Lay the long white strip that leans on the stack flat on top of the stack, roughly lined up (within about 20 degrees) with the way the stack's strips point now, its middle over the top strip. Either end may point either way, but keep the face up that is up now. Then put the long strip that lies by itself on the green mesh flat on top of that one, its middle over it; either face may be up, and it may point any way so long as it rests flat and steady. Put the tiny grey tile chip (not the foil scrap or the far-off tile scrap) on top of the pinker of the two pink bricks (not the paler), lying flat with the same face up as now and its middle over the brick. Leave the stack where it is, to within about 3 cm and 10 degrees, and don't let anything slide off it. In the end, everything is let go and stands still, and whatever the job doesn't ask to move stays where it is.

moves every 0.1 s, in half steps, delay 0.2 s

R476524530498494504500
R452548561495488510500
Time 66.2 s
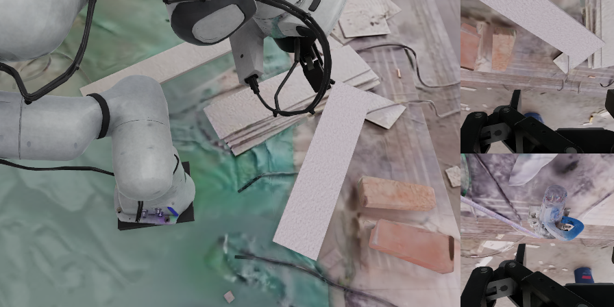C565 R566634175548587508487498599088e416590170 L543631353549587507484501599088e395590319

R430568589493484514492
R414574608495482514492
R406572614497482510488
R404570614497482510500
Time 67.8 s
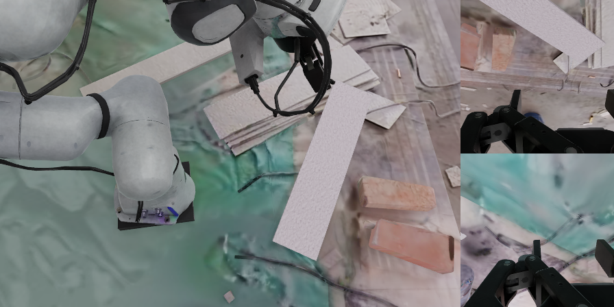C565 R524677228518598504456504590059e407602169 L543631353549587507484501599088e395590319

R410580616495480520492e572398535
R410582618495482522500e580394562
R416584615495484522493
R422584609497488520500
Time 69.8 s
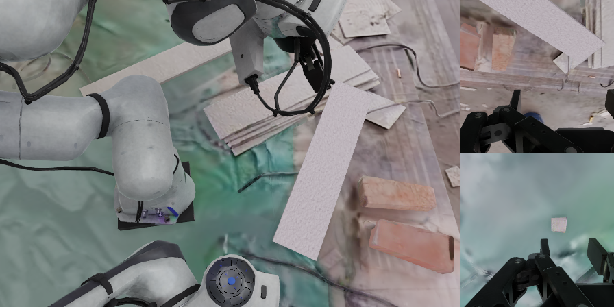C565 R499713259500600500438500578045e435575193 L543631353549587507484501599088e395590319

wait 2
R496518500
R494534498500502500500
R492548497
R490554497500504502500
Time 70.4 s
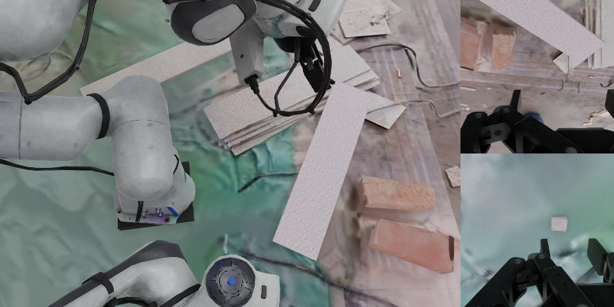C565 R499714259501600500438500578045e435575194 L543631353549587507484501599088e395590319

R492552499
R492546503
R494530504
R496524506
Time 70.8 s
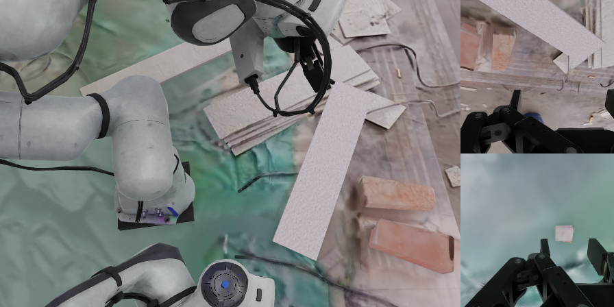C565 R499722258502600499439502579045e439575200 L543631353549587507484501599088e395590319

R496522504e502510526
R496522504e494514524
R498518502
R504514500
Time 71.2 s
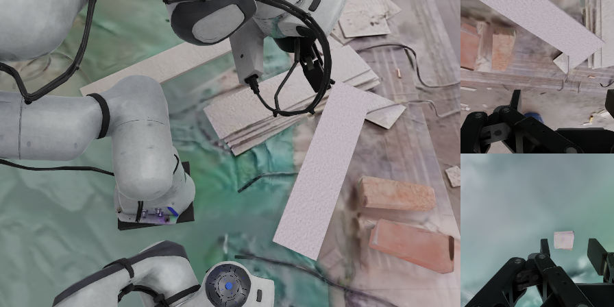C565 R498726259500600500439500580045e442575206 L543631353549587507484501599088e395590319

R506512500
R508512499
R508512499
R510514499
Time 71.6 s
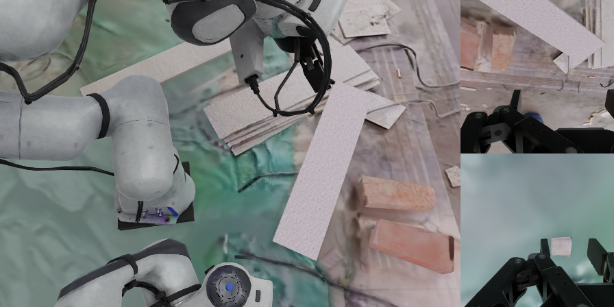C565 R497728259498600501439498580045e443576208 L543631353549587507484501599088e395590319

R512514499
R512514499
R514510497496500494500
R516508497496500494500
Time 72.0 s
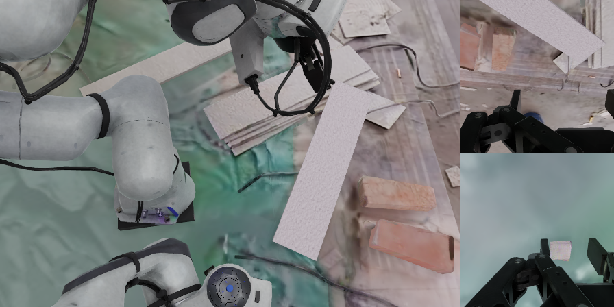C565 R496730259498600501440498580045e443576210 L543631353549587507484501599088e395590319

R516506497496500494500
R516506497496498494500
R514506497496498494500
R514506497496498494500e464522506
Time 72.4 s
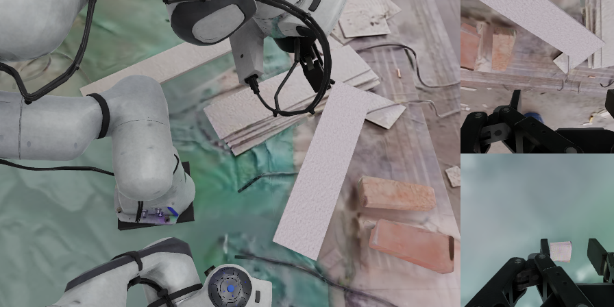C565 R496730259497600501440497580045e444577210 L543631353549587507484501599088e395590319

R512506497496500494500
R508504497
R502502498
hold
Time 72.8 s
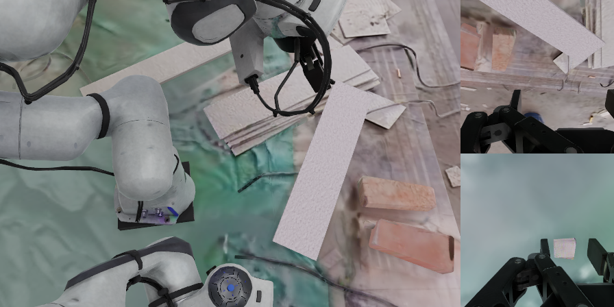C565 R498731259499600500440499580045e442578211 L543631353549587507484501599088e395590319

R494498500
R492498499
R494498500
R496498498
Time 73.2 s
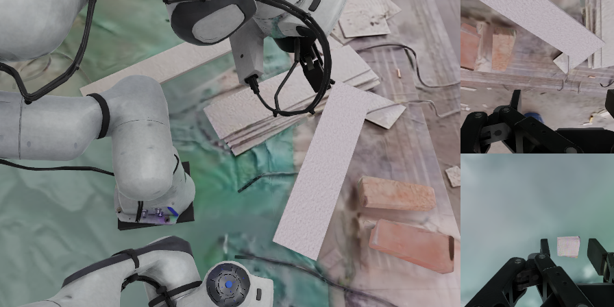C565 R499731259501600499439501579045e438580212 L543631353549587507484501599088e395590319

R498496498
R498496498
R498498498
R496498498
R496498496
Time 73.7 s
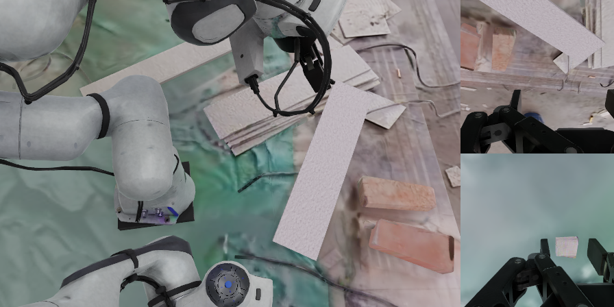C565 R499731259501600500439501579045e438580212 L543631353549587507484501599088e395590319

R496498496
R496500496
R496500496
R496500496
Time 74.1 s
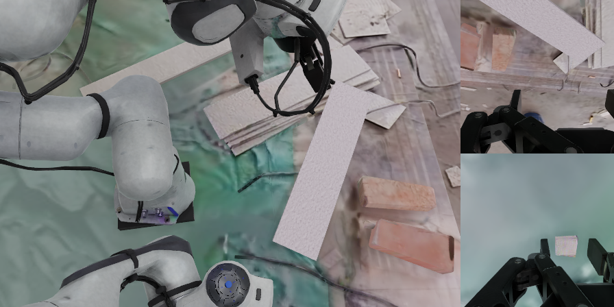C565 R499731259501600500440501580045e438580212 L543631353549587507484501599088e395590319

R496500498
R496500498
hold
hold
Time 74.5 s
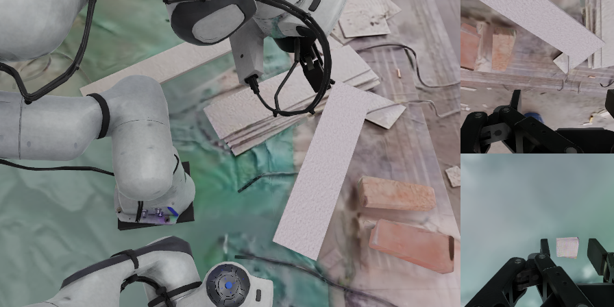C565 R498731259500600499440501580045e438580211 L543631353549587507484501599088e395590319

hold
hold
hold
R504500500
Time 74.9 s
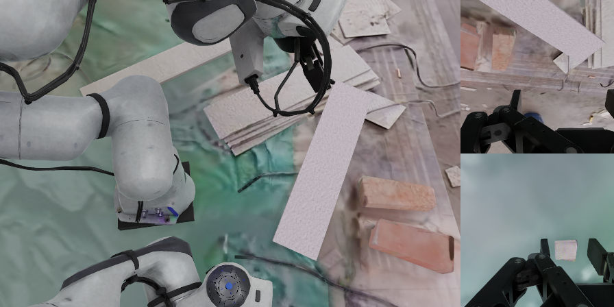C565 R498731259500600500440500580045e439579211 L543631353549587507484501599088e395590319

R504502500
R504506500
R504508500
R504512500
R504510500
R506510502
R506508502
R506508502
R506508502
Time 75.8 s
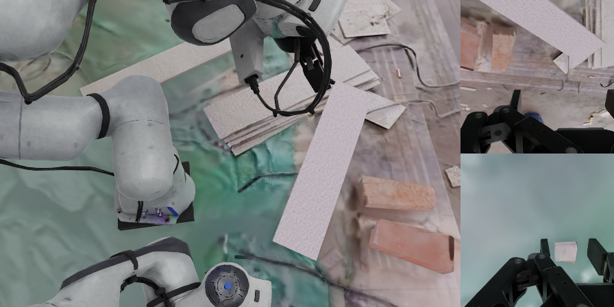C565 R497731258500600499439500580045e439579211 L543631353549587507484501599088e395590319

R506508502
R506508502
R506508502
R504508502
R504508502
R504508502
R504508502
R504508502
R504506502
R504502502
R504502502502500500460
R504502502502500500460
R504502502502500500460
R504506494500500500470
R507506492498500500479
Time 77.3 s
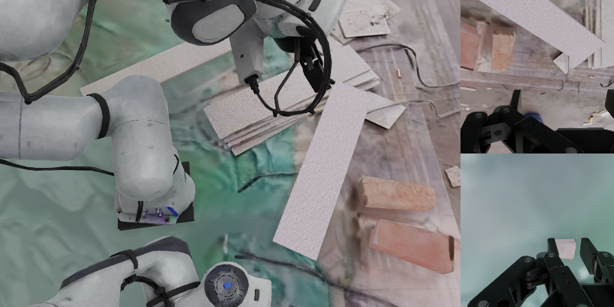C565 R497731259500600500439500580026e440579211 L543631353549587507484501599088e395590319

R506506494498500500479
R506506494498500500479
R506506494
R504506494
R504506494
R504506494
R504494494
R504482494
R522448499
R536418506
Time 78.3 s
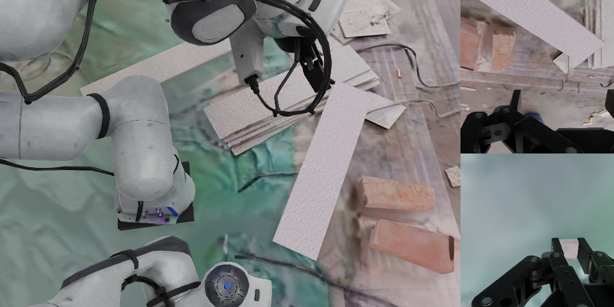C565 R498731259500600500440500580022e440579210 L543631353549587507484501599088e395590319

R539398515
R539396515502502506490
R551408518500506504490
R567420519500510502490e489502491
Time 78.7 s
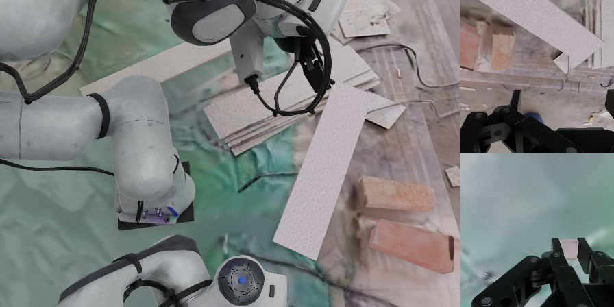C565 R506720260502600500439501579022e441576205 L543631353549587507484501599088e395590319

R580440526498514500490
R592452532496516498490
R592462530496514496490
R594472530496516496490
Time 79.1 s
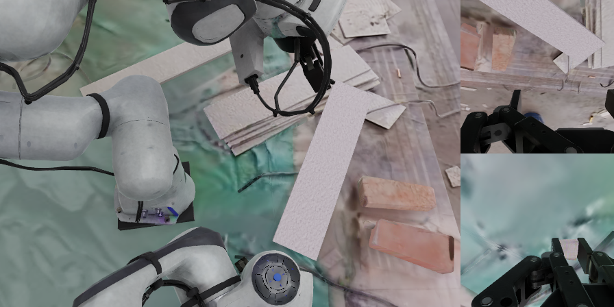C565 R515710262498600502442498582022e443573203 L543631353549587507484501599088e395590319

R592480532494518498490
R592486534494518500490
R566488531496514500490
R568488533496514500490
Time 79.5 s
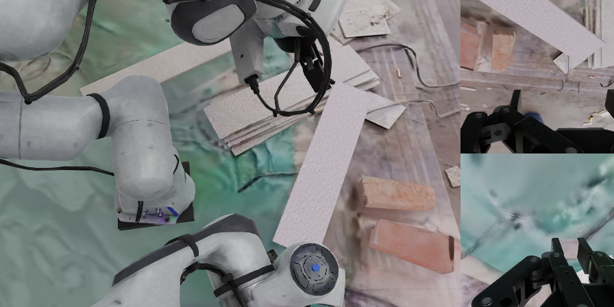C565 R529707265500600502449499586022e449574210 L543631353549587507484501599088e395590319

R572488533498514500490
R582490538496516502490
R564490530496514502490
R572488529496514502490
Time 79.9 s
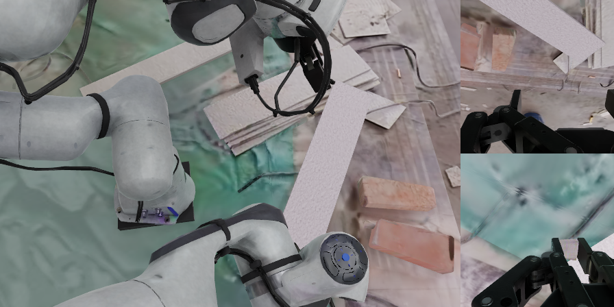C565 R540707268501600502455499589022e455575217 L543631353549587507484501599088e395590319

R578488529496516500490
R590490532494518498490
R572492525492514497490
R578494525490514497490
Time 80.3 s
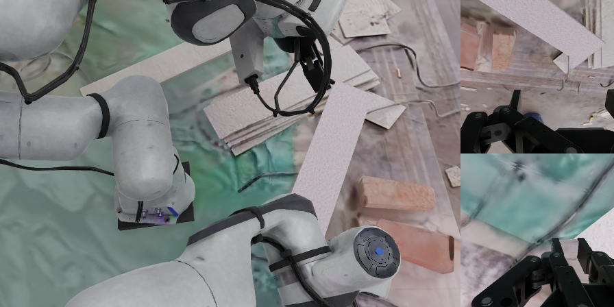C565 R550707272499600503462496592022e463577222 L543631353549587507484501599088e395590319

R584496526490514497490
R598496531490518495490
R578498525490514495490
R582500526490514495490
